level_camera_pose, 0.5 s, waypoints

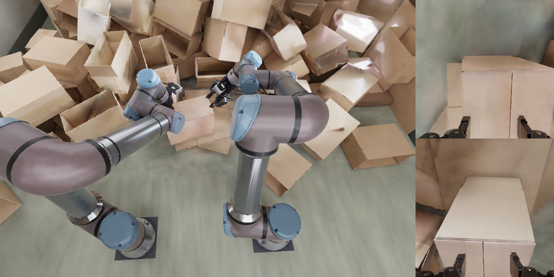R 0 859 739, -61 79 -8, 28 12 -95, 53. L -180 853 658, 15 96 22, -29 -17 94, 55. Camera 1119, -1 86 52, 100 1 0
R500715435439579492528512405053 L455713414515596522471483594055

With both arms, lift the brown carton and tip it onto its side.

R507716430443581513524532409060 L447711409509589545473459587060
